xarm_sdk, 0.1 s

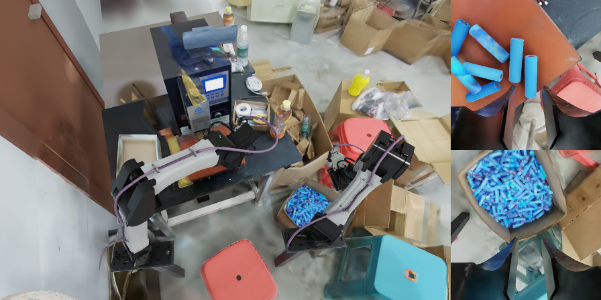R 244 -524 -124, 44 -2 -90, 26 -96 15, 28. L 268 -27 133, 51 -12 -85, -47 -87 -17, 31. Camera -150 12 887, 53 -4 -85, -10 -100 -2
right.set_servo_cartesian([244.3, -523.8, -123.6, 170.7, -24.7, 18.9])
right.set_gripper_position(275)
left.set_servo_cartesian([268.1, -26.6, 132.9, -168.8, -30.0, -34.3])
left.set_gripper_position(305)

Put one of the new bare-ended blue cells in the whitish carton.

right.set_servo_cartesian([244.2, -523.7, -123.7, 170.7, -24.7, 18.8])
right.set_gripper_position(276)
left.set_servo_cartesian([266.8, -27.8, 130.8, -169.3, -29.6, -34.4])
left.set_gripper_position(308)
